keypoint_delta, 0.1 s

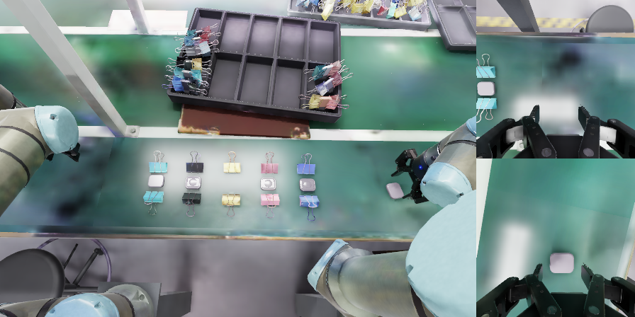R 464 728 256, 0 100 0, 19 0 -98, 65. L -462 634 305, 0 100 0, -100 0 2, 65. Camera 777, 0 90 43, 100 0 0

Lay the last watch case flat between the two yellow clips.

R502501498500500505499500496 L500500500495500500504500500
